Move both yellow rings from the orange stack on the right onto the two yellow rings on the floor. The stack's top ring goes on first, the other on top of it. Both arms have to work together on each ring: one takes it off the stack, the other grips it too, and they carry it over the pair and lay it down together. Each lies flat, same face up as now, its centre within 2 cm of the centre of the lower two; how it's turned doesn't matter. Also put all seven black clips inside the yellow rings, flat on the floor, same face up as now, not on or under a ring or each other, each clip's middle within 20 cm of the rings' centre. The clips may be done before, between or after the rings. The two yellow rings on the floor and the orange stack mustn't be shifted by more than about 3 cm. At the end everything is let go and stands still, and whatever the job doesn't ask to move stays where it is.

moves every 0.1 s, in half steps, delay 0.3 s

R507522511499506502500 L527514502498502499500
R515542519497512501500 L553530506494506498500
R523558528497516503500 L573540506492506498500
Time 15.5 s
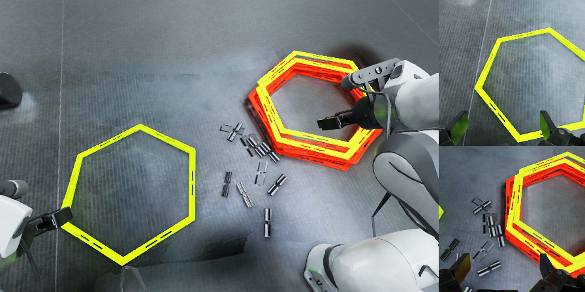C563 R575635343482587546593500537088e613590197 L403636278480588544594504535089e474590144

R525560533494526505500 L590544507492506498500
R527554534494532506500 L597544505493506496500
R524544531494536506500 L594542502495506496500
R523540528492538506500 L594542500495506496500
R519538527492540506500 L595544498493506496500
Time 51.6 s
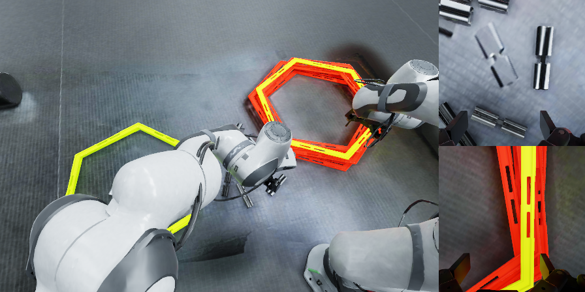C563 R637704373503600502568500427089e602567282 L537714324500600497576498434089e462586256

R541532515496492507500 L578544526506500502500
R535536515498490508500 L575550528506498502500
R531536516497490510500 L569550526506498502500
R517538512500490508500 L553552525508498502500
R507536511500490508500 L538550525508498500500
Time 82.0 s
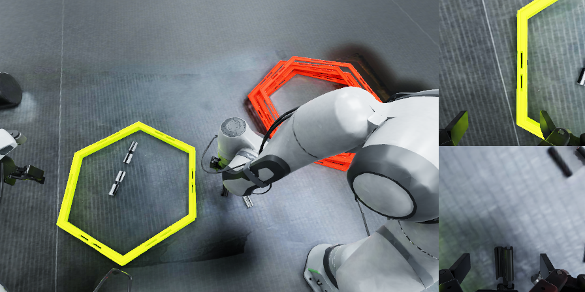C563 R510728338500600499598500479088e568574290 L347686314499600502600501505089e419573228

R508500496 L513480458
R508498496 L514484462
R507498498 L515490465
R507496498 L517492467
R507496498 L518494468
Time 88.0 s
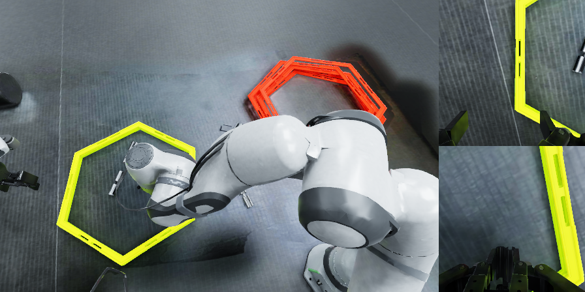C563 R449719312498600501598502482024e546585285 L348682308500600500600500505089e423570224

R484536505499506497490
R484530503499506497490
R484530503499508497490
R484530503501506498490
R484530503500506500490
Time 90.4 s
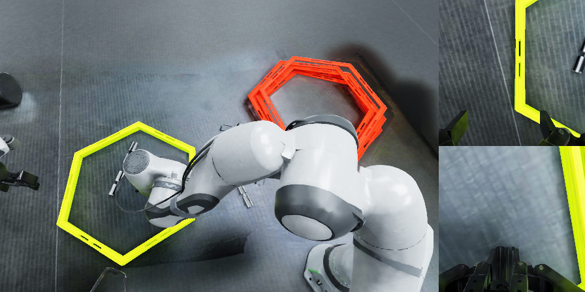C563 R447728313499600500598501481024e540591288 L348682308500600500600500505089e423570224

hold
R503498499
R504498499
R504498499
R506498500
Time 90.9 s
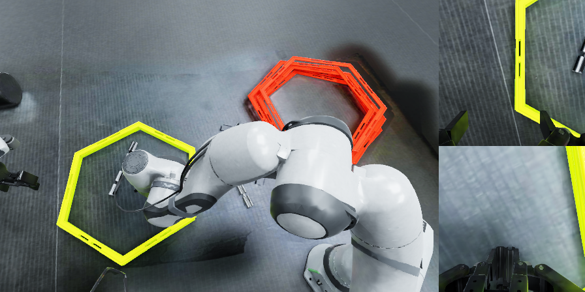C563 R445729312499600500598501480024e539593289 L348682308500600500600500505089e423570224

R506498500
R506490500501500498540
R506484500501500498540
R513456500501498498540
R519428500501496498540
R548418500501488496540
R576416499499480497535
R604426495497474497525
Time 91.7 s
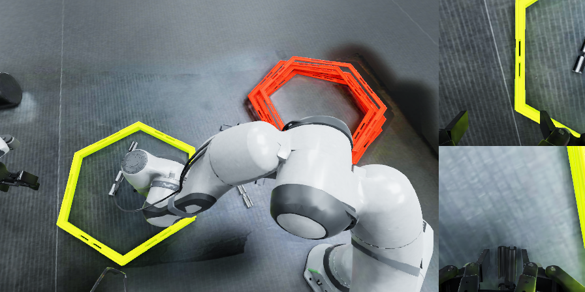C563 R445727313499600501598502479054e540591288 L348682308500600500600500505089e423570224

R597448491497480497516
R607466487495480496506
R610478484494478498500
R619484483494474500500
R597486484495480503500
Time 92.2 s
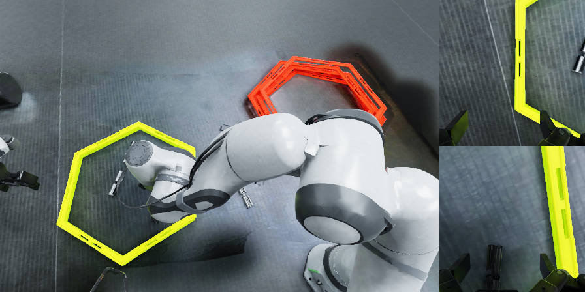C563 R454717316500600503599500489088e548583286 L348682308500600500600500505089e423570224

R600484487497478503500
R602484488497478503500
R613484487497474503500
R594484488497480503500
R600484489497478503500
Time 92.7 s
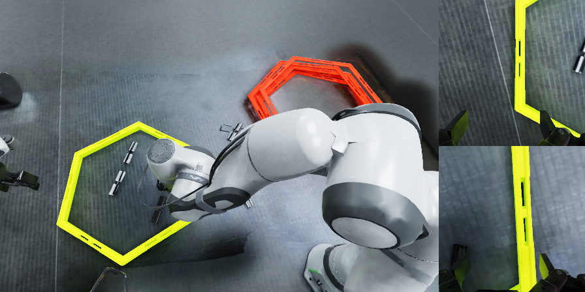C563 R469717316502600501600498501088e556577284 L348682308500600500600500505089e423570224

R602484488499478504500
R612486489499474504500
R593486489499480504500
R597486491499480504500
R601486492499478504500
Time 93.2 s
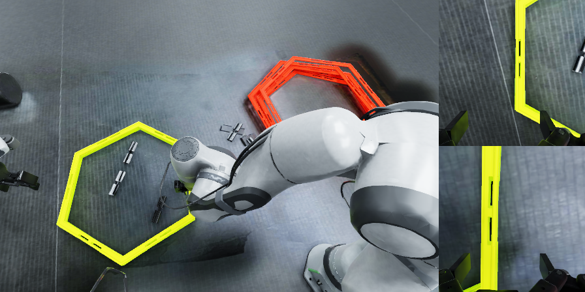C563 R484717317502600500599498514088e563572280 L348682308500600500600500505089e423570224

R611488493501474504500
R592488493501480504500
R596488495501480504500
R600490494501478504500
R611494495501474504500
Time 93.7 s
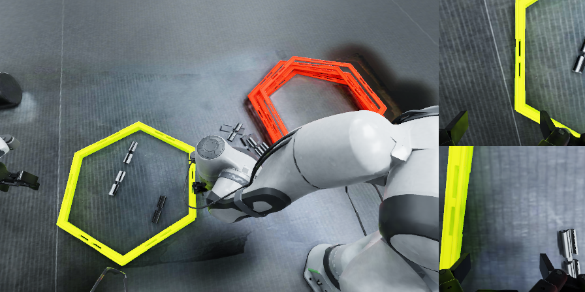C563 R499717317501600499597499526088e570568276 L348682308500600500600500505089e423570224

R594492496503480503500
R591504497503482503500
R582514499503484503500
R580520498503484503500
R573522500501486503500
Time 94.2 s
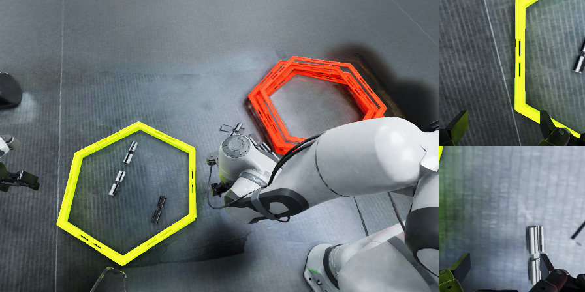C563 R513718317501600499593499537088e575566272 L348682308500600500600500505089e423570224

R557524499501490503500
R542524501503492503500
R530526499503494503500
R523526499
R521526498
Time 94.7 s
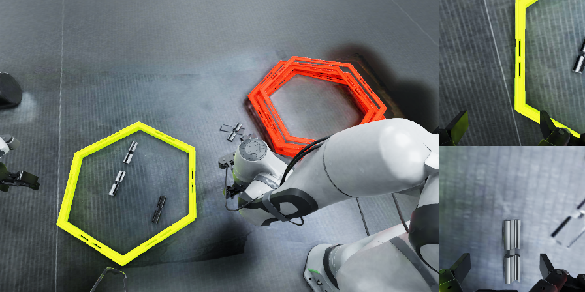C563 R522722318500600499591500542088e576566272 L348682308500600500600500505089e423570224

R519526500
R516526501
R515524498
R513518498
R511512497
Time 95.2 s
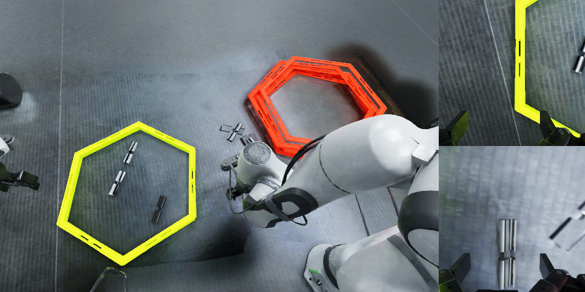C563 R524726318500600500589500545088e575567275 L348682308500600500600500505089e423570224

R509506499
R509504499
R509502499
R509502499
R509502499
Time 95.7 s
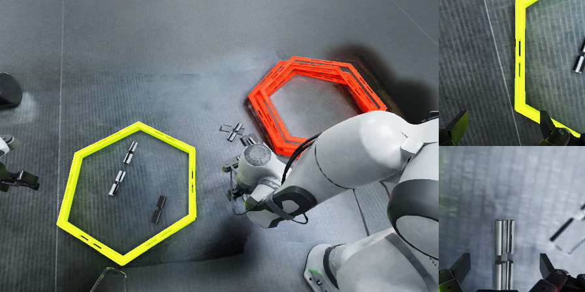C563 R524728318500600500589500545088e574568278 L348682308500600500600500505089e423570224

R509502499
R509502499
R509502499
R509500497
R507500498
R505498497
R503498499
hold
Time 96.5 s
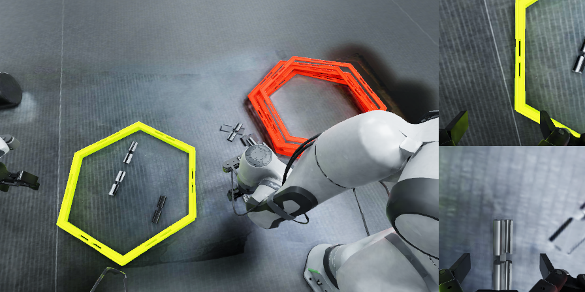C563 R525729317500600500590500544088e574568278 L348682308500600500600500505089e423570224

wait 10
R494496498500500500460
R491496495500500500460
R490496497500500500460
R494496498500500500460
R496496501500502500460
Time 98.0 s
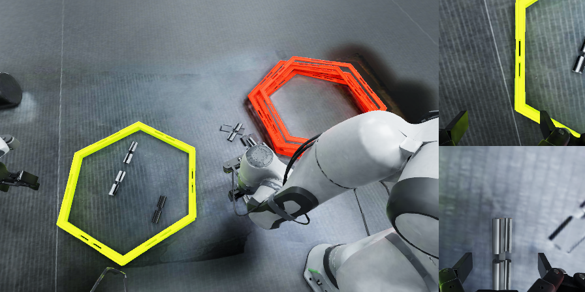C563 R525729317499600500590500545074e574568278 L348682308500600500600500505089e423570224

R497496501500502500460
R497498501500502500460
R497498501500500500467
R497474503500500500476
R495452503500500500476
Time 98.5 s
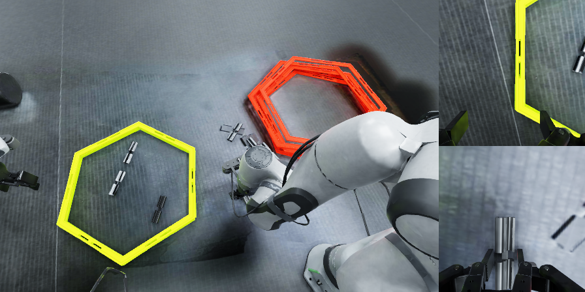C563 R525729317499600500590501544024e574567277 L348682308500600500600500505089e423570224

R470424503500506500476
R444402504499508497490
R421416505499512497490
R403438503498516499490
R396466497496520499490
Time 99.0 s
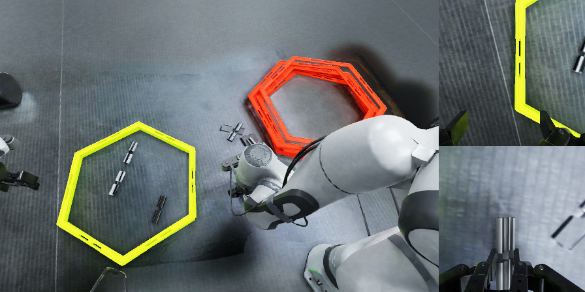C563 R521722317499600501591501541024e575566273 L348682308500600500600500505089e423570224

R423490491492514498490
R420502494490514497490
R415510498490516497490
R399514502492520498490
R416514499493514496490
